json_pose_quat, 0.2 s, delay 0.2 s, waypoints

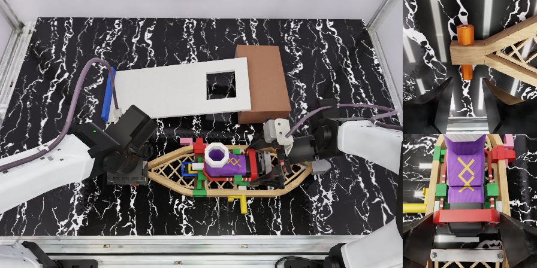R 245 -147 51, -2 92 -38, 100 2 -1, 82. L 213 142 36, 27 -2 -96, 0 -100 2, 38. Camera -10 -11 724, 45 -1 -89, 0 -100 1
{"right": {"position": [0.245, -0.147, 0.051], "rotation": [0.399, -0.584, -0.592, -0.386], "gripper": 0.082}, "left": {"position": [0.213, 0.142, 0.036], "rotation": [0.009, 0.990, 0.001, 0.137], "gripper": 0.038}}

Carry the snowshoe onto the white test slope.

{"right": {"position": [0.246, -0.147, 0.051], "rotation": [0.398, -0.584, -0.593, -0.387], "gripper": 0.069}, "left": {"position": [0.215, 0.143, 0.022], "rotation": [0.012, 0.990, 0.000, 0.138]}}
